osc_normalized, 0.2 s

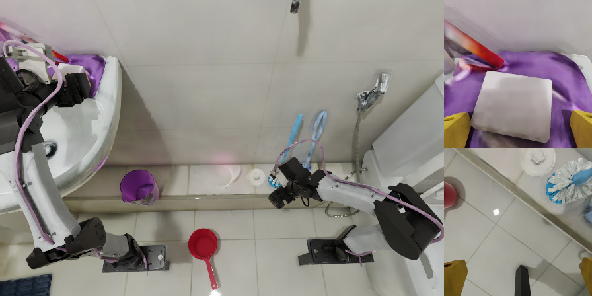R 217 -187 253, 23 18 -96, 60 -80 0, 90. L 368 419 724, 91 -2 -42, -2 -100 1, 77. Camera -81 46 1185, 47 -1 -88, -3 -100 -1

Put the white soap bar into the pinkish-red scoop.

[0.000, 0.000, 0.000, 0.000, 0.000, 0.000, -0.93, -0.001, 0.000, 0.000, 0.004, 0.001, -0.003, -0.51]
